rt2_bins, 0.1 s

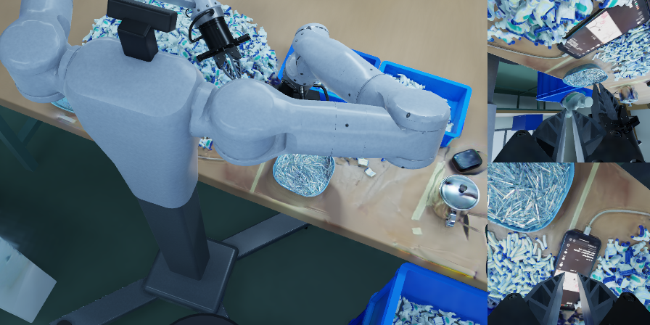R 262 -199 101, -8 23 -97, -35 91 24, 13. L 281 -82 160, -58 -63 -52, 72 -69 5, 6. Camera -440 -345 1225, 43 15 -89, 33 -95 0

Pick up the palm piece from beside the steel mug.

0 127 137 141 155 119 116 220 128 128 128 128 128 128 255
